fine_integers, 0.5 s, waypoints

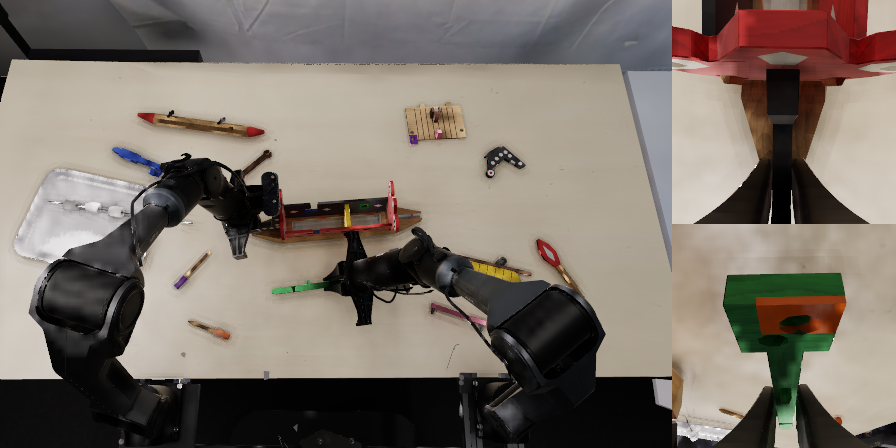R 214 -9 50, 1 64 -77, -98 -13 -12, 11. L 325 138 57, 2 -26 -97, -100 -9 1, 9. Camera 7 2 933, 34 -2 -94, 0 -100 2
21449,-901,4999,-19470,16368,5732,1053,32518,13834,5657,21783,-19820,2830,898

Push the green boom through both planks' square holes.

17223,-857,6991,-24354,8888,4089,0,32510,13837,5656,21771,-19835,2829,0
